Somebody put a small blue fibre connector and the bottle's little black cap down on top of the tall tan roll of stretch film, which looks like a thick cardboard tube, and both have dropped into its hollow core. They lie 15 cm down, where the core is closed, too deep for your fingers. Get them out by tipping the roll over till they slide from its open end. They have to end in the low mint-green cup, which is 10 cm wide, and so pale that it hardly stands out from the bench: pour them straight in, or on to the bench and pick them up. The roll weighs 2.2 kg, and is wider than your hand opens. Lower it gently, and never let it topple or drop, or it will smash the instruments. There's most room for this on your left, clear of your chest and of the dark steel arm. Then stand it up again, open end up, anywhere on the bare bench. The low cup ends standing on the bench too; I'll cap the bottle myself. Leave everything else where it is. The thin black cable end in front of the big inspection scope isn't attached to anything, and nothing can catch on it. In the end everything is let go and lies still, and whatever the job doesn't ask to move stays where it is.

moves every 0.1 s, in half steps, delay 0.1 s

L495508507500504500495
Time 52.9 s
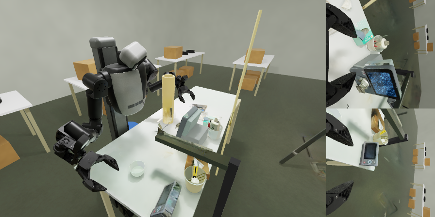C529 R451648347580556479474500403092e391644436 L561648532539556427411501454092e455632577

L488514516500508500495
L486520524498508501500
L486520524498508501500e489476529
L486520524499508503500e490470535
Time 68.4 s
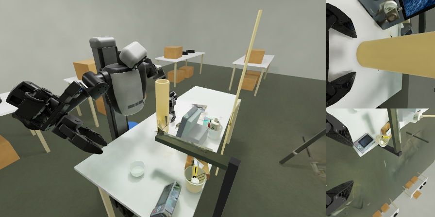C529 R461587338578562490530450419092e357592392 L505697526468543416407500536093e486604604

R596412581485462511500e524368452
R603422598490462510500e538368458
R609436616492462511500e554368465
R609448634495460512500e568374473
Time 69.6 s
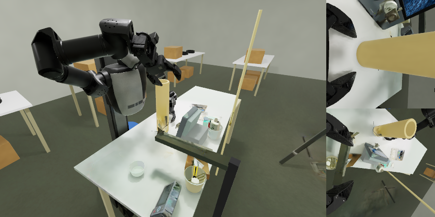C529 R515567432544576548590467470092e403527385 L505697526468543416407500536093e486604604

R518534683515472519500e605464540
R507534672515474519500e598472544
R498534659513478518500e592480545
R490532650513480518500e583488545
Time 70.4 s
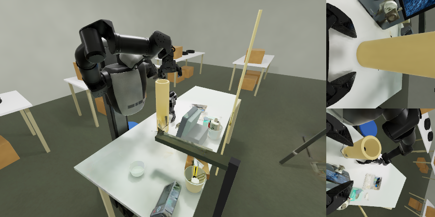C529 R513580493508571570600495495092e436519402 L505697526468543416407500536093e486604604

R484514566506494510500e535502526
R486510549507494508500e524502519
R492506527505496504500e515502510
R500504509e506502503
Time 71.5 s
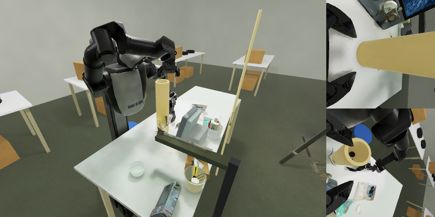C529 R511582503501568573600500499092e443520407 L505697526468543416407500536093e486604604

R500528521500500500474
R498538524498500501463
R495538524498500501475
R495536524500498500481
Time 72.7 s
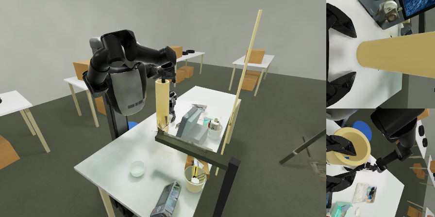C529 R511596512502568573600500498043e451526408 L505697526468543416407500536093e486604604

R496506509
R499506507
R498506505
R497504504500500500461
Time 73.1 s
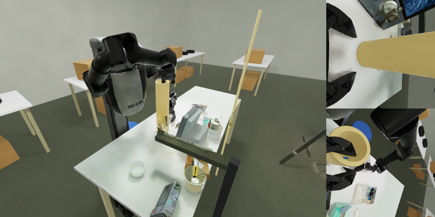C529 R511597514501568573600500498040e452528408 L505697526468543416407500536093e486604604

R498500501500500500461
R500502500500500500471
R499502498498500501480
R499502498498500501480
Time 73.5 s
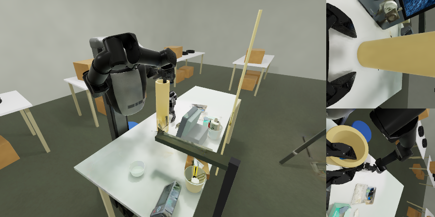C529 R511596514501568574600500498021e453528408 L505697526468543416407500536093e486604604

R499502498498500501480e503508496
Re503508496
hold
hold
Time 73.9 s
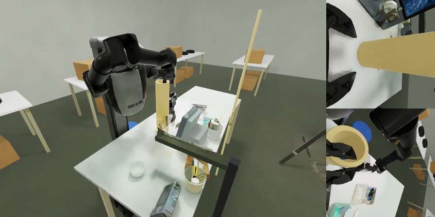C529 R511596515501568573600500498021e453529407 L505697526468543416407500536093e486604604

hold
R495500487501496497490
R490498478501492497490
R485496474501490497490
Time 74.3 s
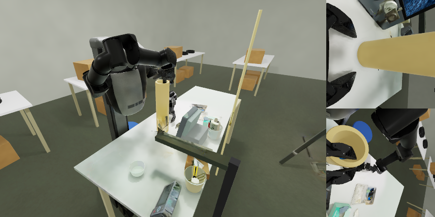C529 R510596512500568573600499501021e452529406 L505697526468543416407500536093e486604604

R486496478503492496490
R487498477503494496490
R488498475
R487498473501496497490e486518471
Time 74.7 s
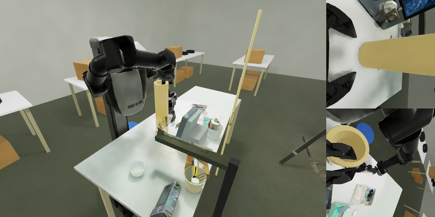C529 R508596507498567574600497505020e449531401 L505697526468543416407500536093e486604604

R487498473503496496490e485520469
R486496476
R485498477503496496490
R487498477503494496490
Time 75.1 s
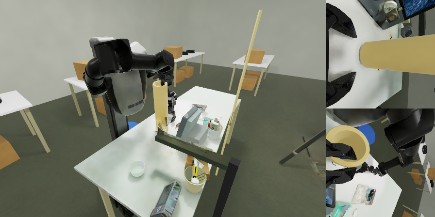C529 R506595501499566575600494507020e445533396 L505697526468543416407500536093e486604604

R489498476
R489498476503500496490
R488500475
R488500475
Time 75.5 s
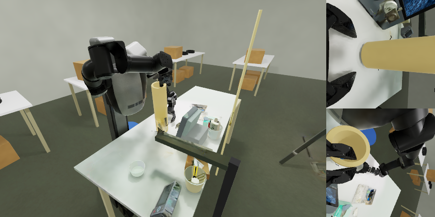C529 R504595496499566576599492508019e441535392 L505697526468543416407500536093e486604604

R490500474503500496490
R488500475
R488500475503500496490
R492498486
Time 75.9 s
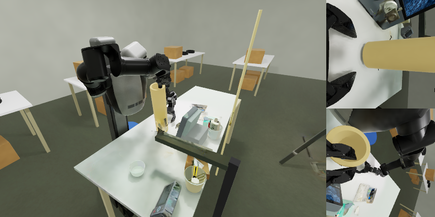C529 R502596490501565576599490507019e436536388 L505697526468543416407500536093e486604604

R492500486
R489500481503500496490
R488502475
R488502475503500496490
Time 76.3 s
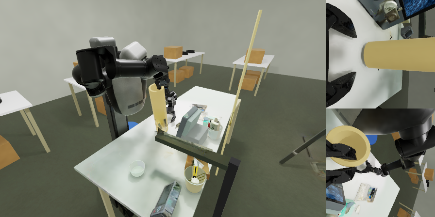C529 R500596486502564577599489507018e432538385 L505697526468543416407500536093e486604604

R491502475
R491502475502500495490
R489502476
R492500486
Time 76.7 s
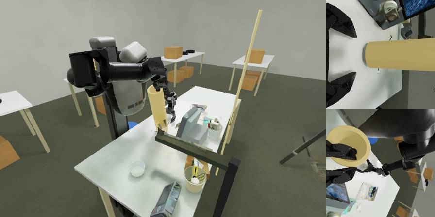C529 R499597480504563577599486506018e427540381 L505697526468543416407500536093e486604604

R492502486503502496490
R487502482 L499500498
R487504477503504496490
R487504477 L501500497
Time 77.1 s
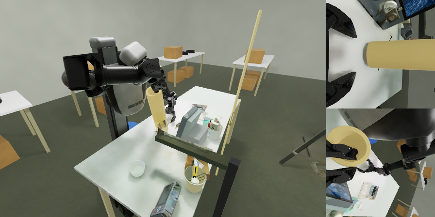C529 R497598476506562578599485504018e421542379 L505697526468543416407500536093e486604604

R487504477503502496490
R487504477503502496490 L500500496
R486504478503504496490 L500500496
R489502485 L500500496
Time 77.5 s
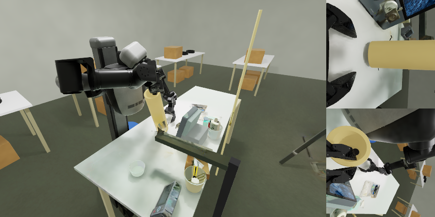C529 R494599471509561578599483502017e415545377 L505697526468543416407500536093e486604604

R488504486503502496490 L499500494
R484504484503502496490 L499500494
R482506480503504496490 L499500494
R483506482503504496490 L499500494
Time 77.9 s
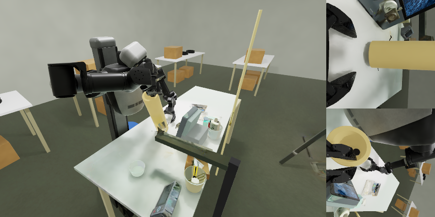C529 R492600467513560579598481499017e408548375 L505697525468543416407500536093e486604604

R483506482503504496490 L498500492498502501500
R483506482501504497490 L496500493
R480508481501504497490 L499500494
R485504485 L500500496
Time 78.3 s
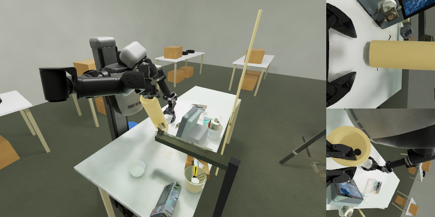C529 R488602462517560579598479495017e401551374 L505697524467543416407500537093e487605603

R483506486503502496490 L499500494
R481506487503504496490 L498500492
R480508484503504496490 L497500490
R481508483503504496490 L497500490
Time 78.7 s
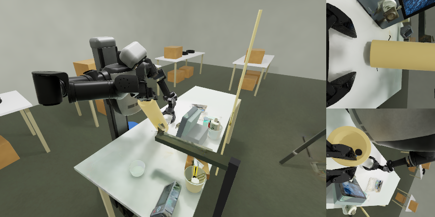C529 R485604458520559578597477492017e393554374 L505697523467543416407500537093e487605603

R481508483 L497500490
R481508486503502496490 L497500490498502501500
R481508486503504496490 L497500490
R484506488 L499500494
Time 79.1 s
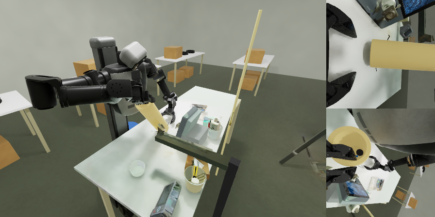C529 R482606454524557578596476489017e386558374 L504697521466542416407500538093e487605603

R487506489503502496490 L499500494
R486508487 L497502490
R484510484503502496490 L496500489498500501500
R484510484 L496500489
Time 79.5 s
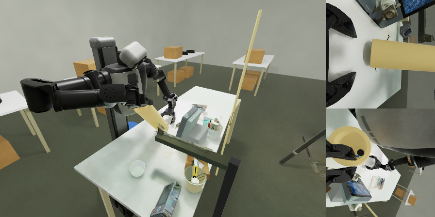C529 R479609450526556578596474487016e380562375 L504697520466542416407500538093e487606603

R484510484503502496490 L499500489
R484508484 L498500488497500502500
R486510483503502496490 L496500489
R491504489 L498500492
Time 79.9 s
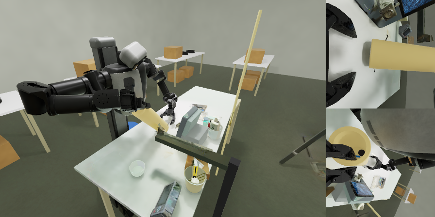C529 R476612446528555578595473485016e374566377 L503697518465540415407500538093e487607602

R491506489503502496490 L499500494
R489508485 L497500490
R489512481503502496490 L498500488498502501500
R489512481 L496500489
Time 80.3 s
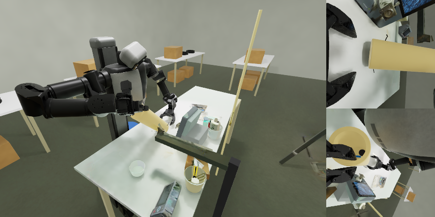C529 R474614443530554578594471484016e370569379 L503697516465540415408500538093e487608602

R489510481503502496490 L498500488
R489510481503502496490 L497502490
R489510481503502496490 L498500488
R493504488 L497500490
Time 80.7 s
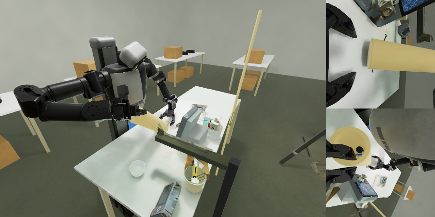C529 R471618438532553579594470482016e366571381 L503697515464540416408499539093e487609601

R496504489503502496490 L497498490497500499500e493510495
R494508485503500494490 L497500490e492512493
R495512480502502495490 L499500489498500501500
R495512480503502496490 L500500488
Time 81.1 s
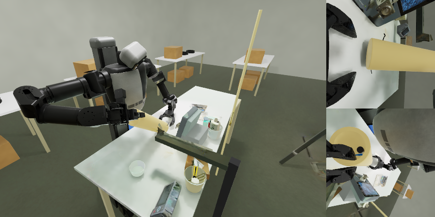C529 R470621435533552579593469481016e365572382 L502697513464539415408500539093e486610601

R495510482 L498500488498502501500
R494512481502500495490 L495500487
R495512480502500495490 L498500488
R499504487 L498500492
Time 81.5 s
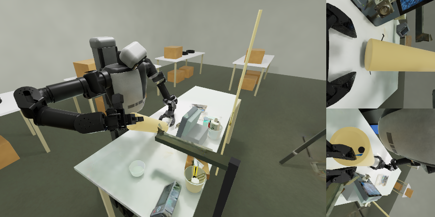C529 R468625431534550579593468480016e364573382 L502697511463538415408500540093e486611600

R500504488503502496490 L498500492498500501500
R501506486503500494490 L497500490
R501510481503500494490 L497500490
R502512478 L497500490498500501500
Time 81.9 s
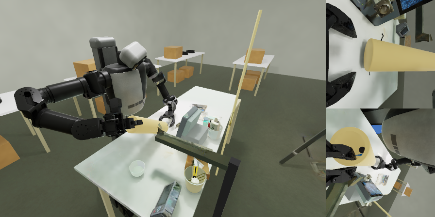C529 R467628428535549580592467480016e364574382 L502697510463538415408499540093e486611600

R503510480 L496500489
R503510480502500495490 L496500489
R502512478502500495490 L497500490498502501500
R503508485 L498500492
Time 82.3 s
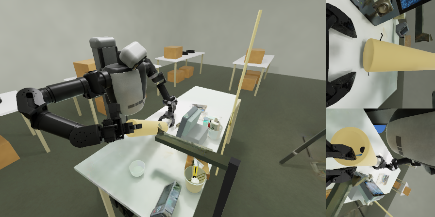C529 R467632424536547580591465479016e366574381 L501697508462537415408500540093e486612599

R503508485 L498500492
R503510485502500495490 L498500492
R503516480 L498500492
R504516479503500496490 L497500490
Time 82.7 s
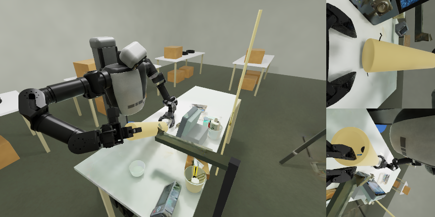C529 R466636421537546580591464478016e369574379 L501697507462536415409500541093e486613598

R504516482 L497500490497500499500
R504516482503500496490 L497500490
R504516482 L497502490
R504510486503498496490 L499502494
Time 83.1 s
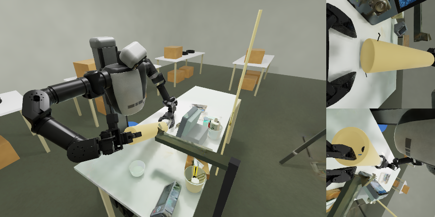C529 R466640417538545581590463478016e373574377 L501697505462536415409500541093e486614598

R505508488 L499500494
R504512486503500496490 L499500494498502501500
R503516485 L498500492
R502518483503500496490 L499500494
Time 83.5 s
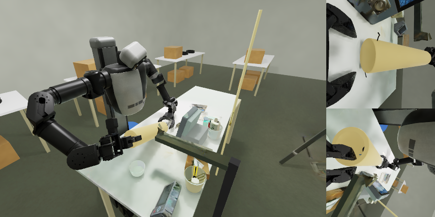C529 R466644414538544582590463478016e378575376 L501697504461535415409501542093e486614597

R505516484503500494490 L497500495
R505518484 L497500495
R506516485 L498500492
R506508490 L499500494
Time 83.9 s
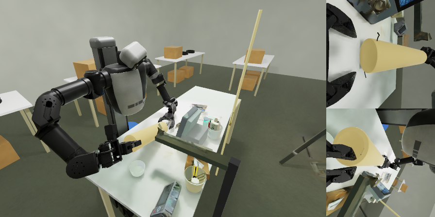C529 R466649411539542582590462477016e383577374 L500697504461535415409500541093e486615597

R505506493503500496490 L497500495
R505506493 L498500497
R505508493 L498500497
R505506493502500495490
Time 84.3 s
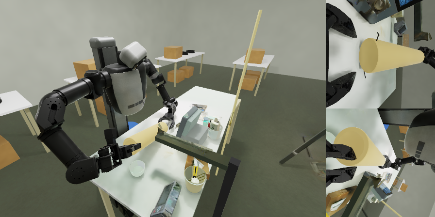C529 R466653409539541582589462476016e386579374 L500697503461535415409500541093e486615597

R504502495502500495490 L498500497
R506502494
R507500496 L501500497
R507498496503500496490
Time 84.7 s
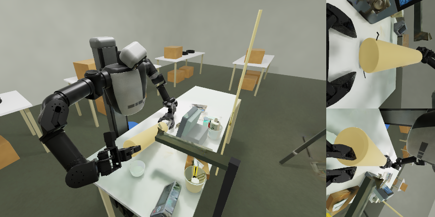C529 R466655407540541582589462476016e388581374 L500697503461535415409500541093e486615597

R505498497
R505496497 L499500498
R506496499
R508496498502500495490
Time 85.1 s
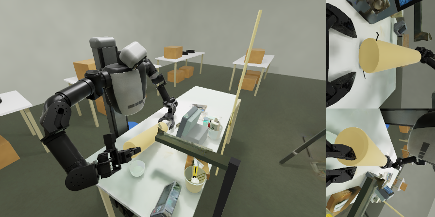C529 R466657407540540582589462475016e390582373 L500697503461535415409500541093e486615597

R507496496502500495490
R507496496
R508496498
R508496498
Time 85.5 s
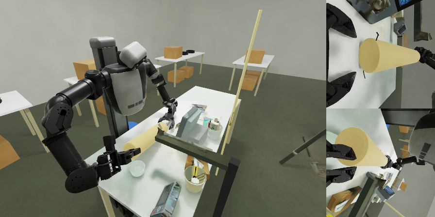C529 R465658406540540582589462475016e391584373 L500697503461535415409500541093e486615597

R507496496502500495490
R507496496502500495490
R508496498 L499500498
R508492498e495512503
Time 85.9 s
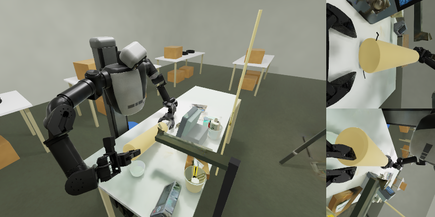C529 R465660405541539582589461475016e392585374 L500697503461535415409500541093e486615597

R507488501e493510504
R505488502
R507488501
R507488501
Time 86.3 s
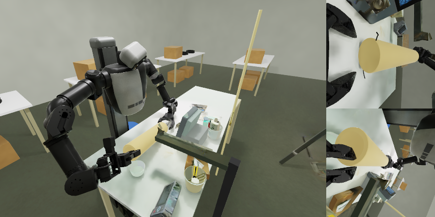C529 R465660405541539582589461475016e391586374 L500697502461535415409500541093e486615597

R507488501
R507490501
R504494500
R503496501
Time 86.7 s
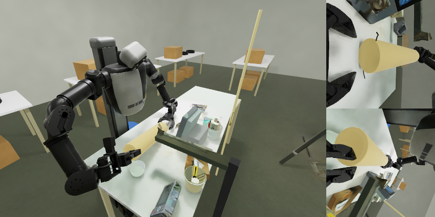C529 R466659405541539583588460475016e391586374 L500697502461535415409500541093e486615597

hold
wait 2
L496506493
L490510487
L488512484498498501500
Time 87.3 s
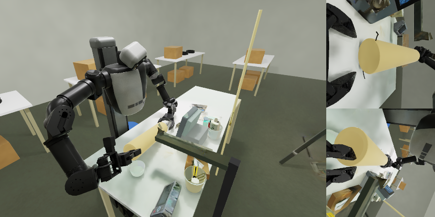C529 R466658405541538583588460475016e391586374 L499698501461535415409501542093e485616596

L490510487
L491508489
L493506488
L493506488
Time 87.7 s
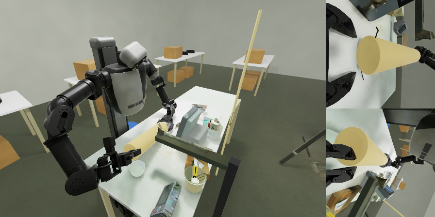C529 R466658405541538583588460475016e391586374 L497700498462534414409500541093e484618595

L493504488
L496502493
L496500493
L498502492
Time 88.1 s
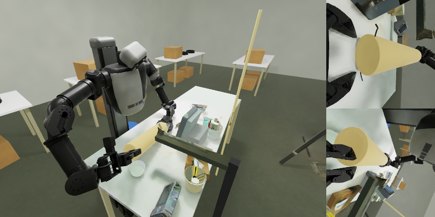C529 R466658405541538583588460475016e391586374 L496701497462534414409500541093e483619594

L497500490
L495500491
L495500491
L496500493
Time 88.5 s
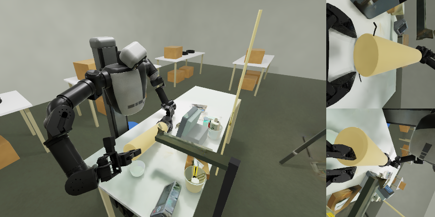C529 R466658405541538583588460475016e391586374 L495701495462534414409500541093e483620594

L497500495
L497500495
L496502493
L498500492
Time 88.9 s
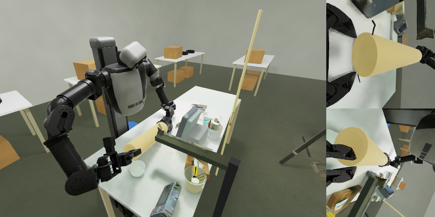C529 R466658405541538583588460475016e391586374 L495701494462534414409500541093e483620593

L498500492
L498500492
L495500491
L496500493
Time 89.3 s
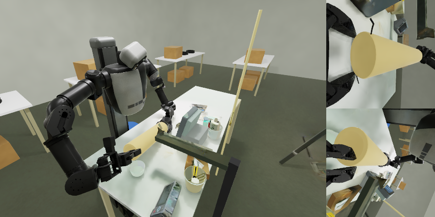C529 R466658405541538583588460475016e391586374 L494701492462534414409500541093e483621593

L497500495
hold
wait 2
R501502502502500499490 L500486504495500503500
R504504503503502498490 L502476508491500505500
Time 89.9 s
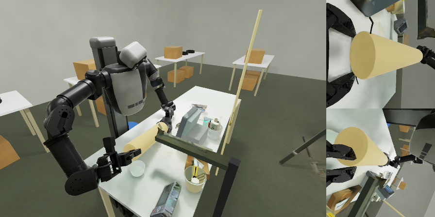C529 R466659405541538583588460474016e392587374 L494701492462534414409500541093e482621593

R504504503 L506468510489500504500
R505502502503502496490 L508460507488498502500
R507504501 L511458508488498502500
R504506500503502498490 L511456508486500503500
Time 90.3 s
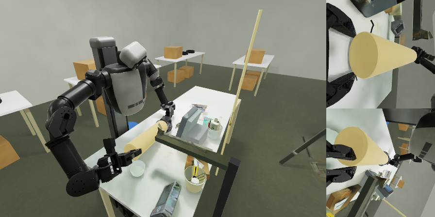C529 R467659406543535583587459473015e393588374 L494697495461528412408498540093e482620594

R503506501 L512456505485500502500
R500506500 L510468501490500499500
R504510503502500499490e499520507 L509468504488498500500
R507516505e505530509 L509460509485498502500
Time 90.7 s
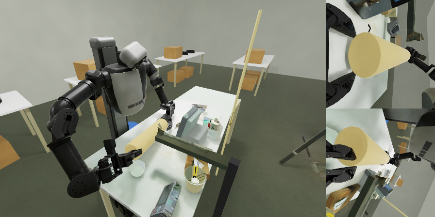C529 R468660407544533584586458471015e394591375 L495693497461523411408498540093e482619594

R509520509503500498490 L510460513483496503500
R508520509 L508460514483496503500
R508520509504498500490 L507460512483496503500
R508520509 L507460512482496501500
